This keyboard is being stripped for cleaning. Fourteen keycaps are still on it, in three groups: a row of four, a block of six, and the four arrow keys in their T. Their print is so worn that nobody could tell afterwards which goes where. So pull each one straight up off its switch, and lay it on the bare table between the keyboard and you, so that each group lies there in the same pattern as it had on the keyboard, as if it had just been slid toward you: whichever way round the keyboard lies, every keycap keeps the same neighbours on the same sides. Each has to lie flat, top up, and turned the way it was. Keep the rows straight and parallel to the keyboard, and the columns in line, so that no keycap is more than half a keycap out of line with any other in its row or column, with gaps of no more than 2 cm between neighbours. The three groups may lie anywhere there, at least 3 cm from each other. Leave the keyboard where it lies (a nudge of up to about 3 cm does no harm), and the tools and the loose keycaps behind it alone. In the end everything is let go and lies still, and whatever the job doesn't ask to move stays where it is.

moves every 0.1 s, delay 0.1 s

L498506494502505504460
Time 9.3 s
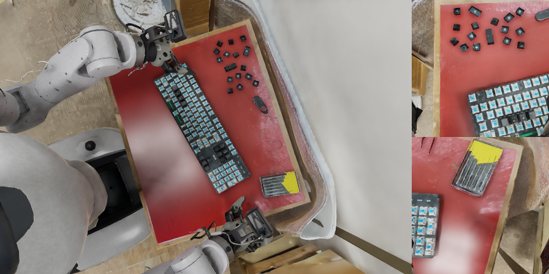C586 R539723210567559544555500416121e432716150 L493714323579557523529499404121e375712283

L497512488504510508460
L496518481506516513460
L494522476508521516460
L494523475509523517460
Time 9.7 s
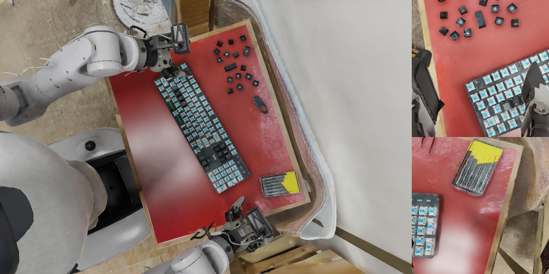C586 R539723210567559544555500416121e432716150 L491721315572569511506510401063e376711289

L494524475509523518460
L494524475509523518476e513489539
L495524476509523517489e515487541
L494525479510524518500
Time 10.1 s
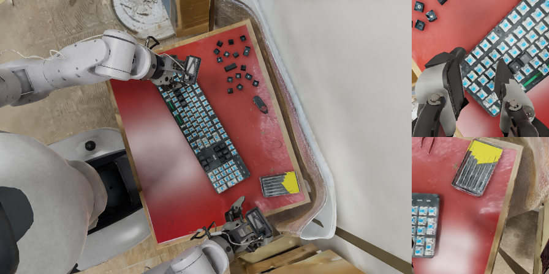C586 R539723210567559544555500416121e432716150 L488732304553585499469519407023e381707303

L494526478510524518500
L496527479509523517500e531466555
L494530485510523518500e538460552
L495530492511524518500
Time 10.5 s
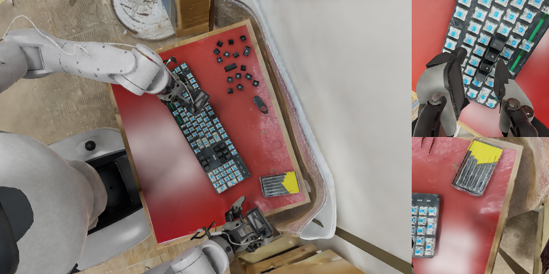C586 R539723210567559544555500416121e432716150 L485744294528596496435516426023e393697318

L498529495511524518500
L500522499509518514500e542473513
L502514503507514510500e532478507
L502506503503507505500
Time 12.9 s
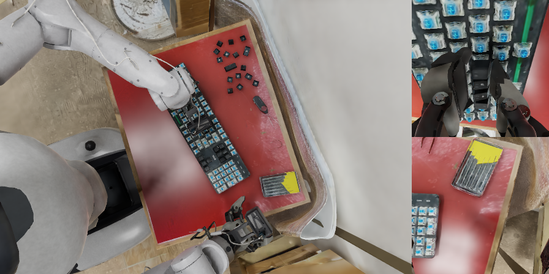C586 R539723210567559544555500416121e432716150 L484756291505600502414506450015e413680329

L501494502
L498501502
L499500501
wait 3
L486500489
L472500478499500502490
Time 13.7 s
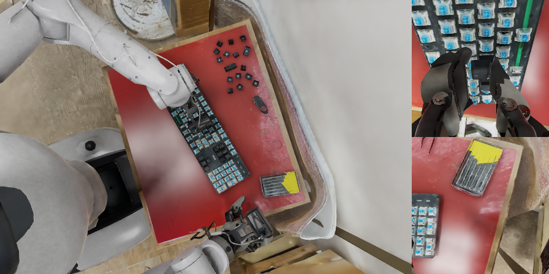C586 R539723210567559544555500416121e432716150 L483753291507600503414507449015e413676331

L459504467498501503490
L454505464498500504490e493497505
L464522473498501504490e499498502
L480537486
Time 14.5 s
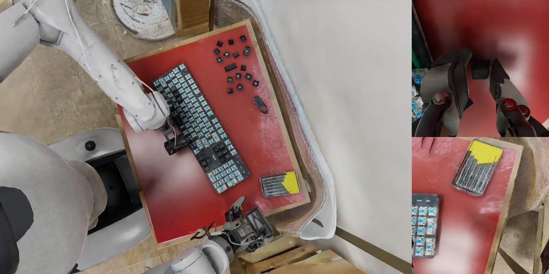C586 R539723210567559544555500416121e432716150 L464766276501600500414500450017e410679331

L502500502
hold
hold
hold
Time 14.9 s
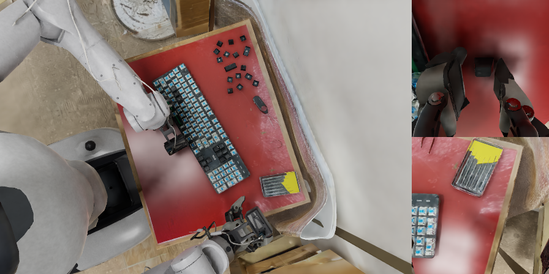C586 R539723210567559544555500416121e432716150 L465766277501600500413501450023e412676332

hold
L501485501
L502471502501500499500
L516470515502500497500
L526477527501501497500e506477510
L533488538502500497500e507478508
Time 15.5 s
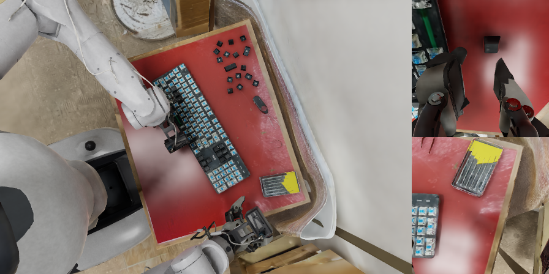C586 R539723210567559544555500416121e432716150 L469756282503600500413503451023e412672334

L536497542503499497500
L527503533
L520504524
L511502510
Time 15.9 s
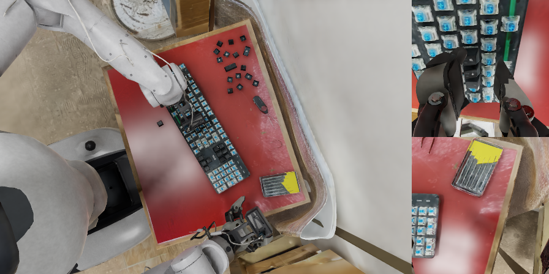C586 R539723210567559544555500416121e432716150 L479756295505600503414506450023e414668336

L505500503
L502499498
hold
hold
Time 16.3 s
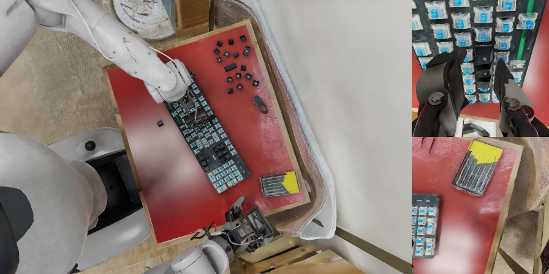C586 R539723210567559544555500416121e432716150 L481756296505600503414506450023e415667335

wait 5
L498501499500499499500
L497502498
L496508499
L498514500
L498513501
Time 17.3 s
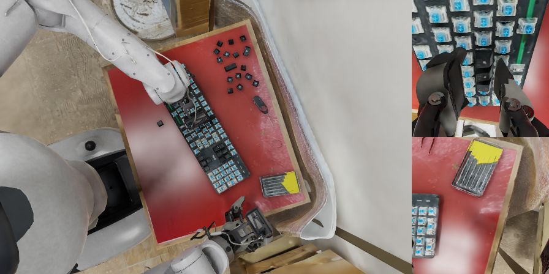C586 R539723210567559544555500416121e432716150 L481758296507600503414507449023e414668335

L498509499
L498504500500500501482e503497500
L498502499500500501482e503496500
L500500500500499500491
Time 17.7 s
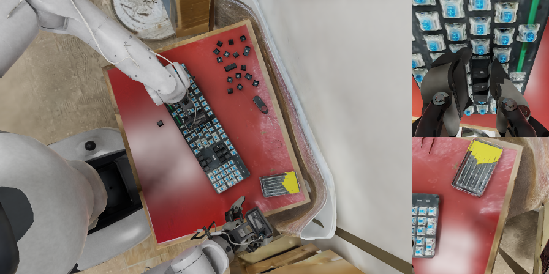C586 R539723210567559544555500416121e432716150 L481761296506600503414506449015e415669334

L500500501500499500492
L500500501500500500492
L501496501
L501491501
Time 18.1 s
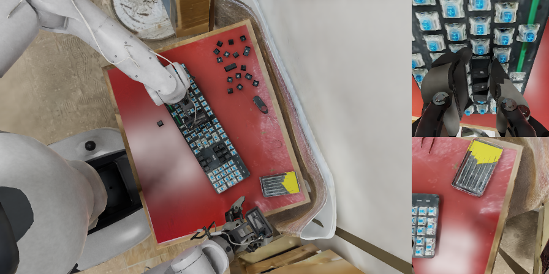C586 R539723210567559544555500416121e432716150 L481760296506600503414506449015e415668335

L501482501
L500475501
L501483501
L501494501
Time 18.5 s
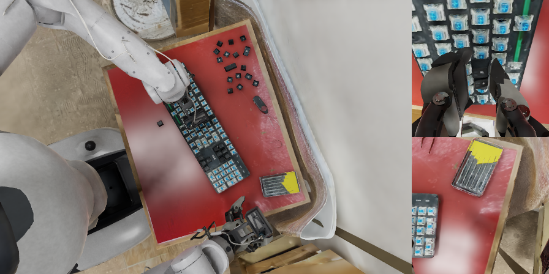C586 R539723210567559544555500416121e432716150 L481753296506600503414507449015e415666336

hold
hold
hold
hold
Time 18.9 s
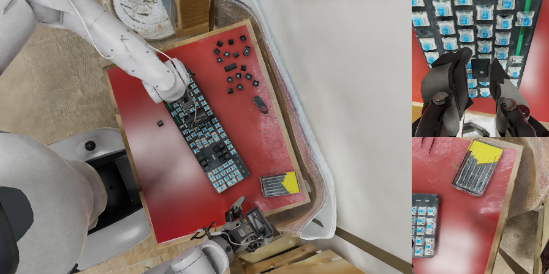C586 R539723210567559544555500416121e432716150 L481753296506600503414507449015e415665336

hold
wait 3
L486500491
L471500481499500501490
L457504472498502503490
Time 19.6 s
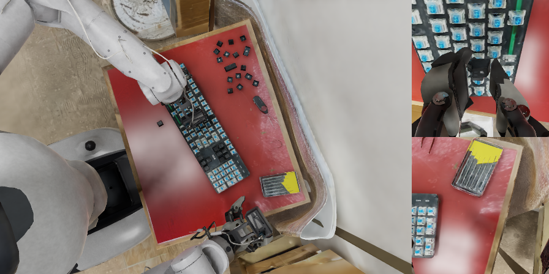C586 R539723210567559544555500416121e432716150 L476753292506600503415506448015e413666337

L452506469498502504490
L465522477498502503490
L480538487498501502490
L490532495
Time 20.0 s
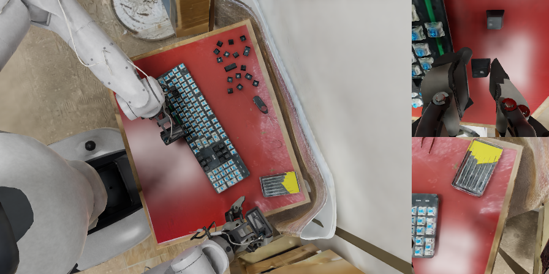C586 R539723210567559544555500416121e432716150 L462761284502600500414502450015e409668337

L495519497e506503496
L501508499500501500514e507498498
L501503500501501500508
L502500499500500500505
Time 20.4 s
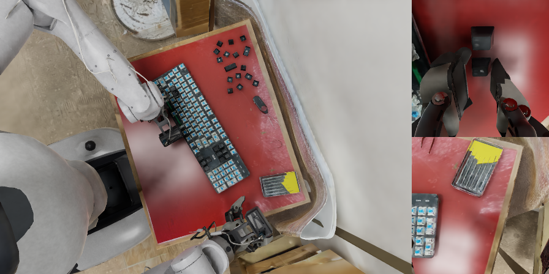C586 R539723210567559544555500416121e432716150 L461766283501600500413501450020e410670336

hold
hold
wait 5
L501486501
L501473501501500499500
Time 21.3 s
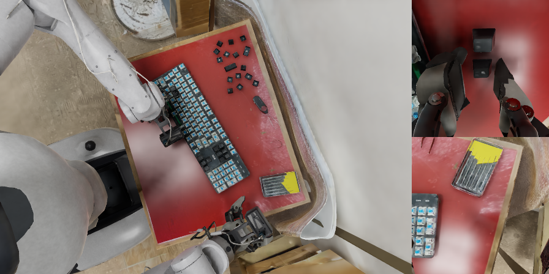C586 R539723210567559544555500416121e432716150 L461765283501600500413501450023e410670336

L514471513501500497500
L524476524501499497500
L533487535502498497500
L536497536502498497500
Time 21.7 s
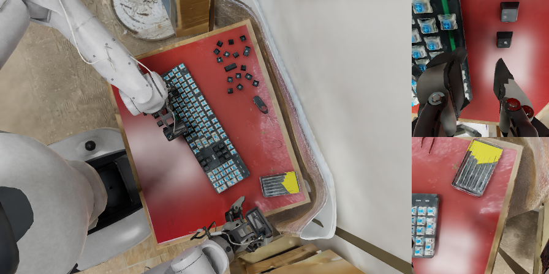C586 R539723210567559544555500416121e432716150 L469755291504600502413504450023e410665338

L528503529502498498500
L520504520
L510503509
L504501504
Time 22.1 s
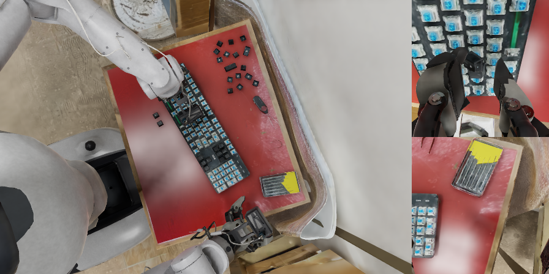C586 R539723210567559544555500416121e432716150 L478756300506600503414507449023e412664338

hold
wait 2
L501501501496501506500
L501502502492501513500
L504501505491500515500
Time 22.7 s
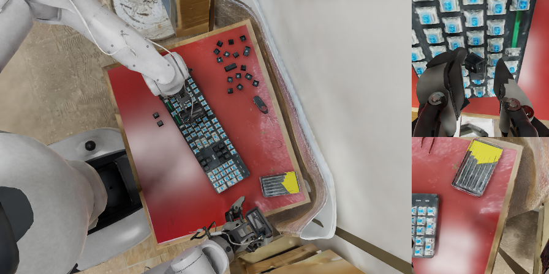C586 R539723210567559544555500416121e432716150 L477757300496600497413495450023e415664336

L504501504491500515500
L503504502496499508500
L501508501
L497508499e504495499
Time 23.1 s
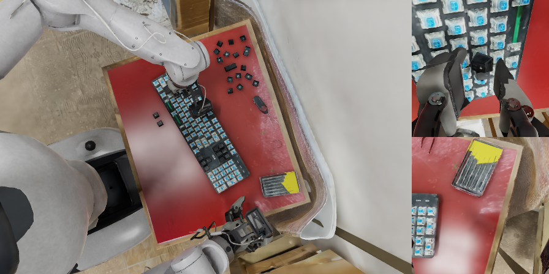C586 R539723210567559544555500416121e432716150 L479758300484598490415481451023e421664333

L497507499e504494500
L499503502501500500485
L499501501500500500485
L499500501500500500490
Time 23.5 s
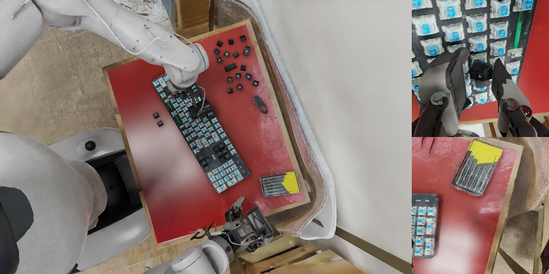C586 R539723210567559544555500416121e432716150 L478760300483598490415480451019e422663333

L499500501500500500490
L499501501500500500490
L499497501
L499493501
L500483500
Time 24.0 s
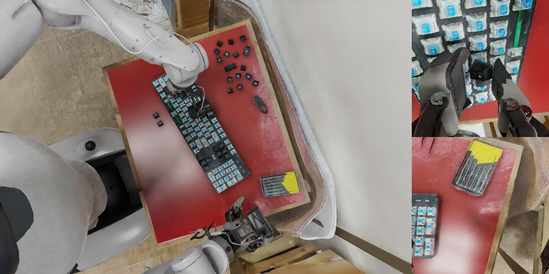C586 R539723210567559544555500416121e432716150 L478758300483598490415480452019e422662333

L500476500
L502483500
L501495500e502492501
Le503495500
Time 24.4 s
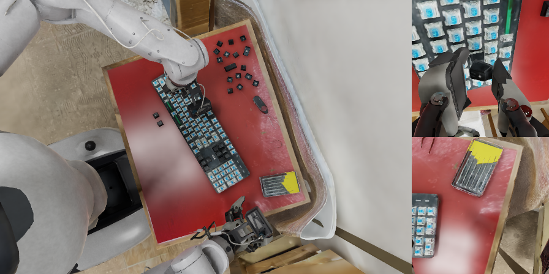C586 R539723210567559544555500416121e432716150 L478753300484598489415480451019e421659335

hold
hold
hold
hold
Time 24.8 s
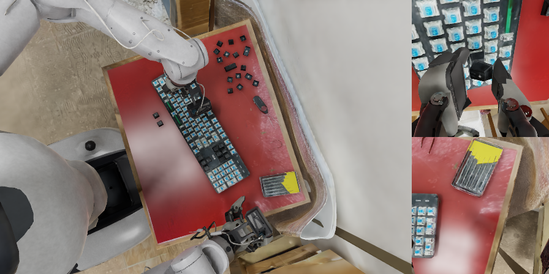C586 R539723210567559544555500416121e432716150 L478752300483598490415481451019e420658336

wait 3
L485500492503500496490
L470500484505500491490
L454503477508501486490
L448506474511501482490
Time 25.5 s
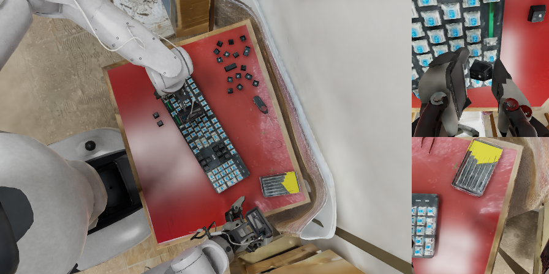C586 R539723210567559544555500416121e432716150 L469753296498600499414497448019e414659339

L459523477508502485490
L475540486505502490490
L487534496503500496490
L492520497
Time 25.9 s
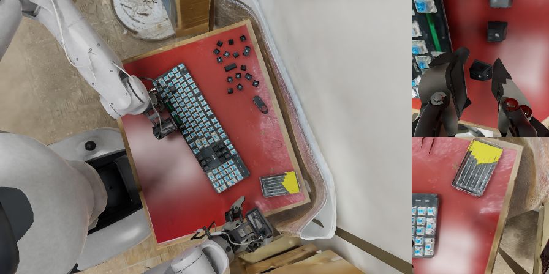C586 R539723210567559544555500416121e432716150 L458764289514599508415516450019e406663341

L500508501501500500514
L500504502501500500508
L500501501500500500505
hold
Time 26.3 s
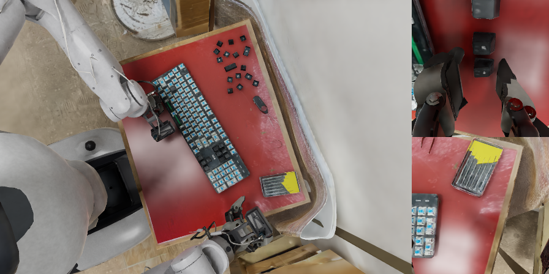C586 R539723210567559544555500416121e432716150 L458766289514599508415516451027e406664340

hold
L500501502
L500501502
L500501502
L500501502
L500501502
L500487502
L501474503499500502500
L516470511498500502495
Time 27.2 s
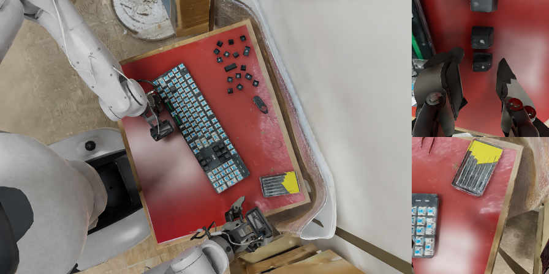C586 R539723210567559544555500416121e432716150 L457763290513599507414515451027e406663340

L529474522498499502495
L537486531499498502500
L540495534499498502500
L531501526499498502500
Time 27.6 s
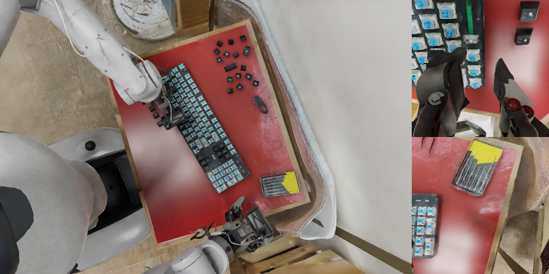C586 R539723210567559544555500416121e432716150 L469756300507600504414508450023e407659341

L524502518e508505496
L512502507e503506497
L504501502
hold
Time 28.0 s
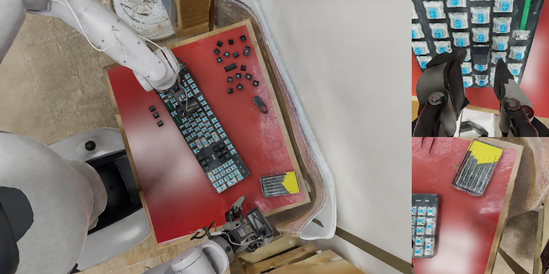C586 R539723210567559544555500416121e432716150 L475756304506600504415507448023e410659340

hold
hold
L501507501
L501514501
L500513500
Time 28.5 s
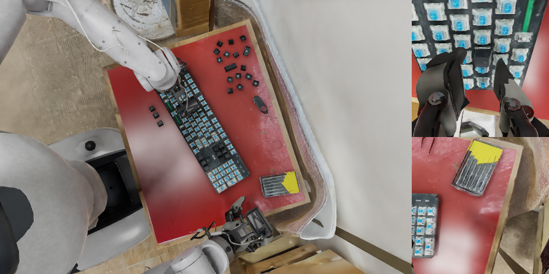C586 R539723210567559544555500416121e432716150 L476759305507600504415508449023e410660340

L499508499
L500503499500500501483
L500501500499500501483
L500500500499500500490
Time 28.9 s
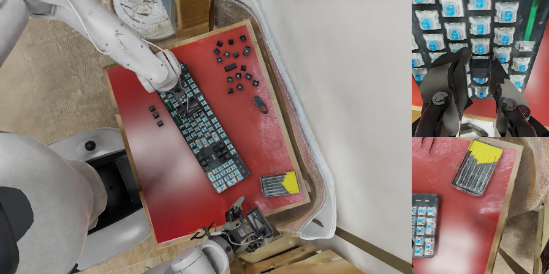C586 R539723210567559544555500416121e432716150 L475761304506600504414507449015e411661339

L500500500500500500491
L500500500500500500491
L500500500500500500491
L501495500
L501491501
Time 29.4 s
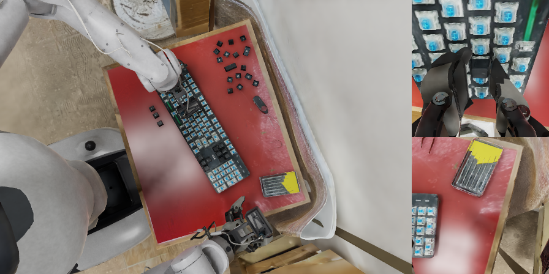C586 R539723210567559544555500416121e432716150 L475761304506600503414507449015e411661339

L501482501
L501475501
L501483500
L501494500
